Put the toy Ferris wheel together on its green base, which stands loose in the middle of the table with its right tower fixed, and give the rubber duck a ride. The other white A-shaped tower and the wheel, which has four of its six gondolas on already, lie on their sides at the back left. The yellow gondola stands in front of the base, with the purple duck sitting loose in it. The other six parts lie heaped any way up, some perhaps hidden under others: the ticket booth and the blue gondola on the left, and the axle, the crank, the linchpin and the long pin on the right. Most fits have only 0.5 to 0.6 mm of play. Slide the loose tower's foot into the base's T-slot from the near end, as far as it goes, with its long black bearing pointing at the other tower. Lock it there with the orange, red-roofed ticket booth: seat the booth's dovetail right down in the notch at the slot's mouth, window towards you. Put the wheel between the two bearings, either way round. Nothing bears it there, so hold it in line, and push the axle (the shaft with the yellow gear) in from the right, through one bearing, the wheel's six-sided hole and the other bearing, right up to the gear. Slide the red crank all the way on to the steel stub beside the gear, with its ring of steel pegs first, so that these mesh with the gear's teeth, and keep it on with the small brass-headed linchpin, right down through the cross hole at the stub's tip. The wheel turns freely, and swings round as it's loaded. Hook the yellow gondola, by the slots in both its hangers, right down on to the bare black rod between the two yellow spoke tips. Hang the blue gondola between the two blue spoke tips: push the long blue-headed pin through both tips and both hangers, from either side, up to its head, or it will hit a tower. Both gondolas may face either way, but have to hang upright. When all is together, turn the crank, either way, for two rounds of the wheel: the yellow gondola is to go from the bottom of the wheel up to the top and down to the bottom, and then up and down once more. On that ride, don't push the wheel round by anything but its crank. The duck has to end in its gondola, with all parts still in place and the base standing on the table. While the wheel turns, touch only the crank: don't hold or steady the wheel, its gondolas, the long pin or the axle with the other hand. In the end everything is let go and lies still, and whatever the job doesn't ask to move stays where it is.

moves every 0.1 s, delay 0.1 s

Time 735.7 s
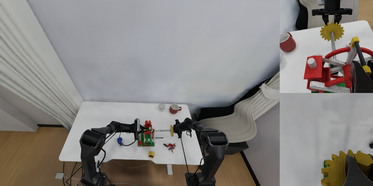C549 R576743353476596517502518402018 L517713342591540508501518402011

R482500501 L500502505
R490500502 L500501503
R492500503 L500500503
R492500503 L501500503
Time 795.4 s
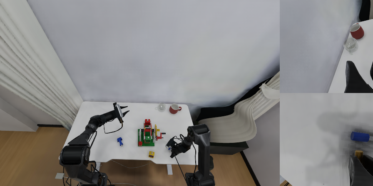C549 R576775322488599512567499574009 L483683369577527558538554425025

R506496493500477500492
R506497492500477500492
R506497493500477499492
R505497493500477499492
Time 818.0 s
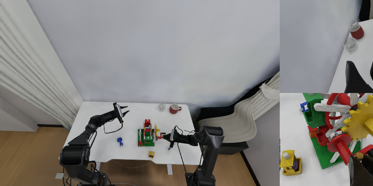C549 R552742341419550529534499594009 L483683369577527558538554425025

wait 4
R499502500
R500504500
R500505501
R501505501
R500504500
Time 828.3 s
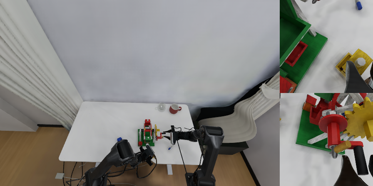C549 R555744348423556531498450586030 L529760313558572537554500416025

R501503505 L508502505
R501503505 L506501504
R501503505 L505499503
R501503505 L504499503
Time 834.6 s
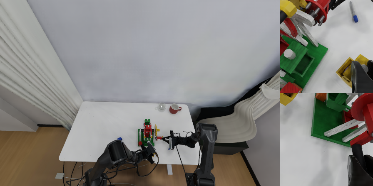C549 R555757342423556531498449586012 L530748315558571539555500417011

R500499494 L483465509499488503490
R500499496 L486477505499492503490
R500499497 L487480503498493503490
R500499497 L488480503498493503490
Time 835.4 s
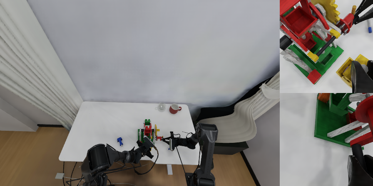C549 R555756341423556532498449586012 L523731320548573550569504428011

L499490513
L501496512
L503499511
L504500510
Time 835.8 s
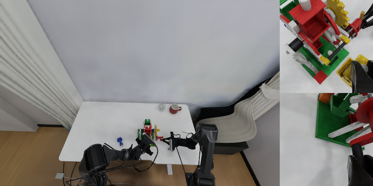C549 R555756340423556532498449586012 L521728324545573552572504431011

L504501510
L504502509
L504503509
L504504506
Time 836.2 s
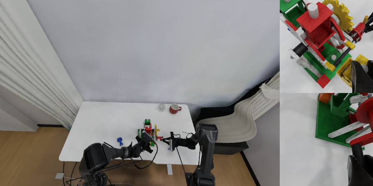C549 R555756340423556532498449586012 L521727327546572552572504431011

L504504503
L503504501
L503503501
L503503501
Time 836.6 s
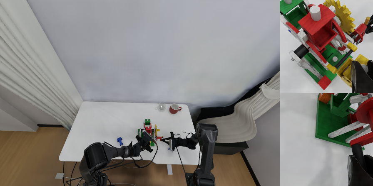C549 R555756340423556532498449586012 L521728328546572552572504431011

L503504501
L503504500
L503503500
L503503501
L503504501
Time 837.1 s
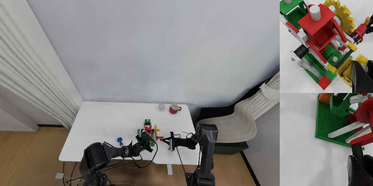C549 R555756340423556532499449586012 L521728328546572552572504431011

L503504500
L503503500
L503503500
L503504502
L502505504498501499490
L502505506
L502504506499501498490
L502504504
L502504502
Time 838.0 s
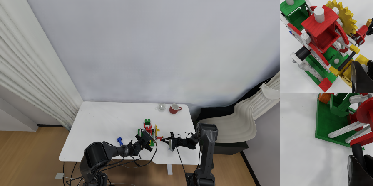C549 R555756340423556532499449586012 L521727330548571552572502431011

L501505501
L500506501
L500506501
L500506501
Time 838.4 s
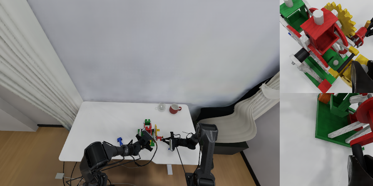C549 R555756340423556532499449586012 L522727330548571551572502430011

L500505501
L500505501
L500505501
L500505501
L500505501
L500504501
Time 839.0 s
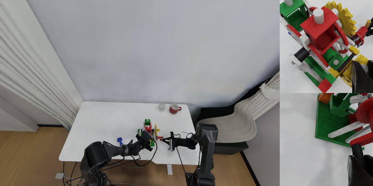C549 R555756340423556532499449586012 L522728330548571551572502430011

L501502501
L502501500
L502501500
L502501500
L502501500
L502501500
hold
L502501500
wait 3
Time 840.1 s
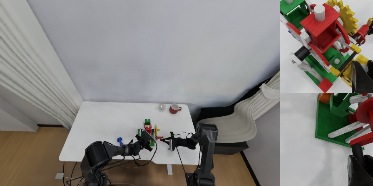C549 R555756340423556532499449586012 L521729330548572551572502430011

hold
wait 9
L500500502
L500500505
L500500504
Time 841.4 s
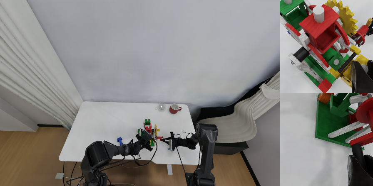C549 R555756340423556532499449586012 L522729331548572551572502430011

L501500502
hold
hold
hold
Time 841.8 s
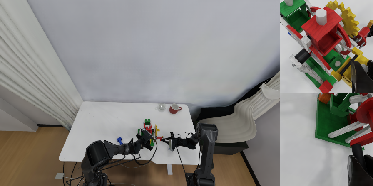C549 R555756340423556532499449586012 L522729332548572551572501430011

hold
L500500500
L500500501
L500500502
L499500503
L499500503
L500500503
L500499504
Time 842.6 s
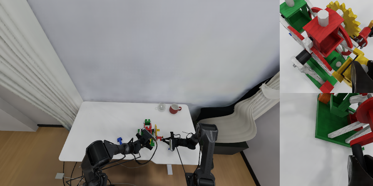C549 R555756340423556532499449586012 L522729332548572551572502430011

L500499505
L499500505
L499500506
L500500506
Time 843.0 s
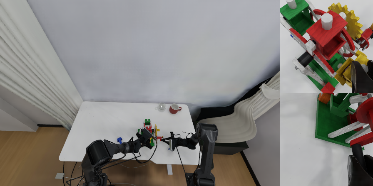C549 R555756340423556532499449586012 L522729334548572551572501430011

L500500506
L500500504
hold
hold
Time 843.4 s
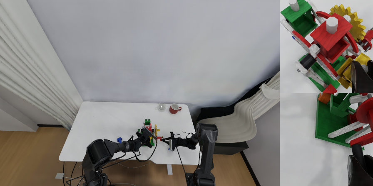C549 R555756340423556532499449586012 L522729335548572550571501430011

hold
hold
L499502501
L499504500
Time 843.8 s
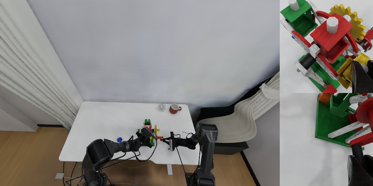C549 R555756340423556532499449586012 L522729335548572550571501430011

L499505500
L499506501
L499506501
L498507501
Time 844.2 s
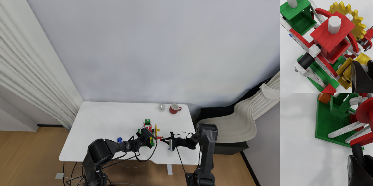C549 R555756340423556532499449586012 L522731335548572549571500430011

L498504501
L498501502
L498500502
L498500502
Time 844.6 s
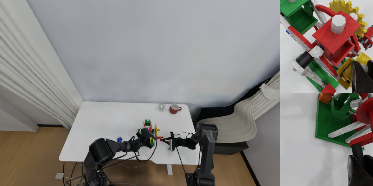C549 R555756340423556532498449586012 L522732335548573549571500430011

L498500502
L498500502
L498500502
L498500501
L498500501
hold
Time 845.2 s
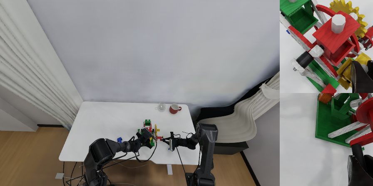C549 R555756340423556532498449586012 L522732335548572550571501430011

hold
hold
L499503501
L499505501
L500506500
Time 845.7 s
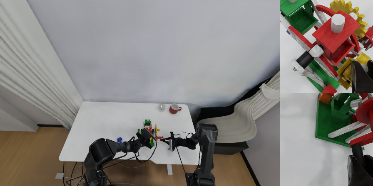C549 R555756340423556532498449586012 L522732335548572550571501430011

L500506500
L500504500
L500503500
L500502500
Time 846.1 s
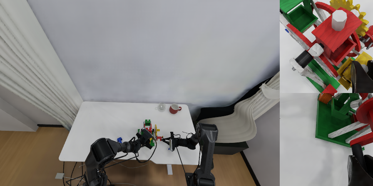C549 R555756340423556532498449586012 L522733335548572550571502430011

L500502500
L500502501
L499502501
L500502500
L500502500
L500502500
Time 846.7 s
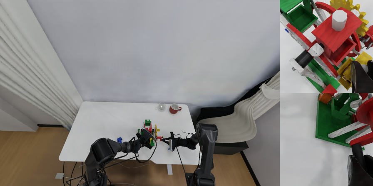C549 R555756340423556532498449586012 L522733335548572550571501430011

L499502501
L499502501
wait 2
L500500501500500500514
L500499501500500500514
L500499500500500500510
L501498498
L502499497
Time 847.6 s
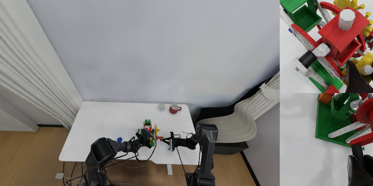C549 R555756340423556532498449586012 L521734336548571551572502431023

L502499497
L502499496
L502499496
L502499496
L502499496
L502499496
L502499497
L502499496
L502499496
L502499496
L497492490
L492485484
L484484482497497499500
L479487482494493498500
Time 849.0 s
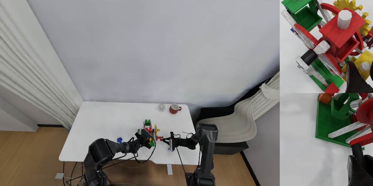C549 R555756340423556532498449586012 L520731335548571552572502431023

L477500489491487498500
L477511494489482498500
L477518497489480498500
L476520498489479498500
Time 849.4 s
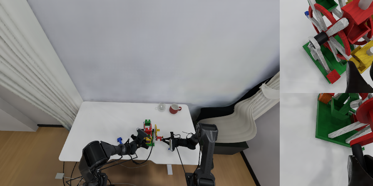C549 R555756340423556532498449586012 L512731333540574554583496444023

L474522498490479499500
L472522498490478499500
R500499496 L470522497490477499500
R500499493 L470522495490477499500
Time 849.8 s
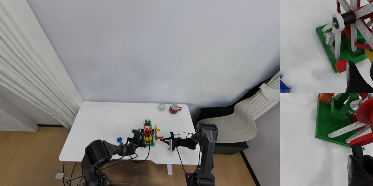C549 R555756340423556532498449586012 L504737333528579555593492465023

R500495488 L469522493491477500500
R500492484 L468523492491476500500
R501488484 L467523491492476501500
R501486485 L467524489492476502500
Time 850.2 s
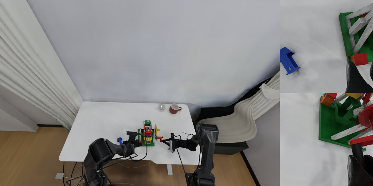C549 R555755337423556532500450587012 L494744332513583554599491491023

R500483489 L466525488493476502500
R500481491 L465526487493476502500
R500481495 L465528486494477503500
R499481498 L466529486495478503500
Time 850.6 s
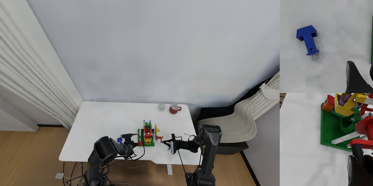C549 R555750333423556532499449586012 L483752330496587550598495518023

R499486500 L475522488497484502500
R499485503 L476521488498484502500
R499484506 L474523488499484502500
R499484510 L481517490499488502500
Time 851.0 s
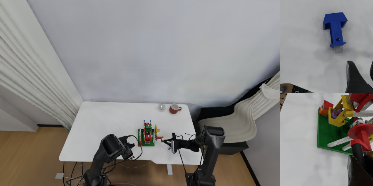C549 R555745334423555533500449586012 L474760327482587545593499537023

R499486512 L490509493499494500500
R499490514 L497503495
R499493514 L499501496
R499497515 L499501496
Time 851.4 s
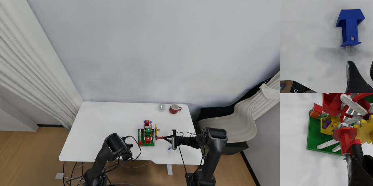C549 R555740339423554534502449586012 L470762326478587544590500544023

R499500516 L499501496
R499503516 L499501496
R499505516 L499501496
R499505511 L499501496
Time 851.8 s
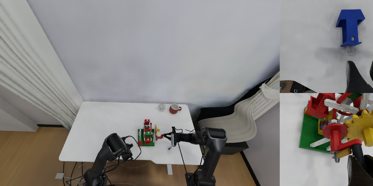C549 R555740344423555533500449586012 L470762326478587544590500545023

R499506509 L499501496
R500507508 L500501496
R500507508 L500501496
R500507507 L501501497
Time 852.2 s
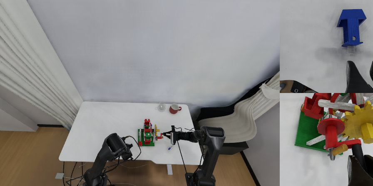C549 R555742347423555533500449586012 L470762326478587544590500545023

R500508506 L501501497
R499509506 L501501497
R499508505 L501501497
R499506503 L501501498
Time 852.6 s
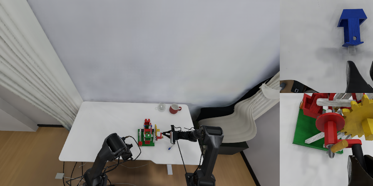C549 R555744349423555532499449586012 L470763326478587544590500545023

R500504501 L502501498
R500503501 L502501498
R500503501 L502501498
R500503501 L502501498
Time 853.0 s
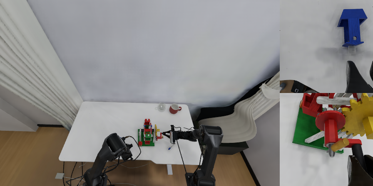C549 R555745349423555532499449586012 L470763326478587544590500544023

R500502501 L502501498
R500502500 L502501498
L501501498
hold
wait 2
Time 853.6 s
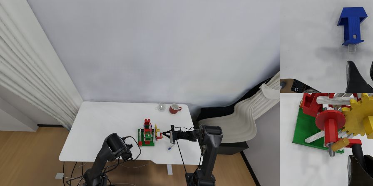C549 R555745349423555532499449586012 L470763325478587543590500545023

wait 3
R500501500500500500514
R500501500500500500512
R500501500500500500509
hold
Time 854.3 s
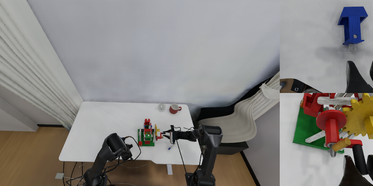C549 R555745349423555532499449586024 L470763325478587543590500545023

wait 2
R510494497
R519488494
R521487481497501495500
R518489468494501491500
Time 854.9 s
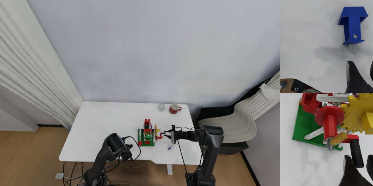C549 R558744349424556533499449586024 L470763325478587543590500545023

R510500458491502485500
R506511454490502481500
R504511467493502485500
R507513472496500483500
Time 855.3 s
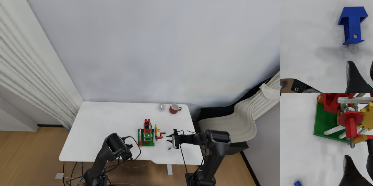C549 R560743337433569528493457590024 L470763325478587543590500545023

R511514473498499480500
R517516472500497477500
R520515473501495476500
R523514475501494475500
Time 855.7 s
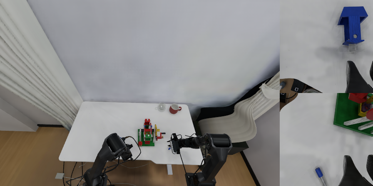C549 R562747328448582524482462591024 L470763325478587543590500544023

R524513477501493475500
R524514480500493476500
R523515482499492476500
R520515487498493476500
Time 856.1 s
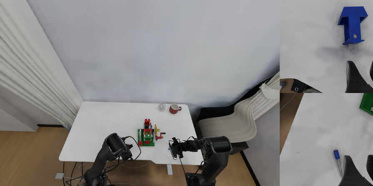C549 R568752321469593521465468588024 L470763325478587543590500544023

R518514491498494475500
R514515497498495475500
R510515503499496475500
R503515509502497475500
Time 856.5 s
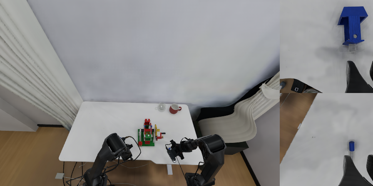C549 R571757319491598516450481584024 L470763325478587543590500544023

R499515511504498475500
R500509509504499482500
R499506508504498485500
R498505506504498486500
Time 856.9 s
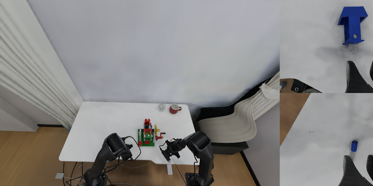C549 R569762321513597518443492582024 L470763325478587543590500544023

R497505505505499486500
R499504504504500488500
R500502504504500489500
R500501503505500490500
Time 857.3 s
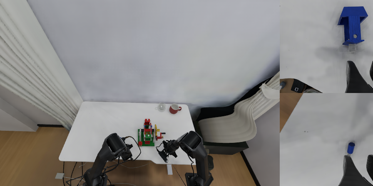C549 R567764323524594522440497580024 L470763325478587543590500544023

R499501502505500490500
R499501502505500491500
R499500503505500492500
R502499502503501494500
